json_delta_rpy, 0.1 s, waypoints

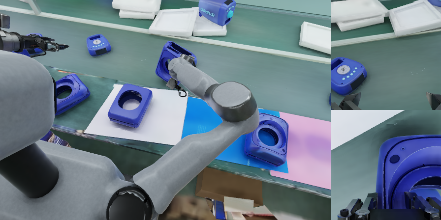R 718 -206 86, 65 3 -76, 26 93 26, 34. L 541 333 325, 80 -20 -57, -25 -97 0, 88. Camera -21 -282 860, 52 12 -84, 24 -97 1

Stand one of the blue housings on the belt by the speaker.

{"right": {"position": {"x": 23.1, "y": 13.4, "z": 3.0}, "rotation": {"roll": -13.1, "pitch": -2.6, "yaw": 11.6}, "grip": 0.00}}
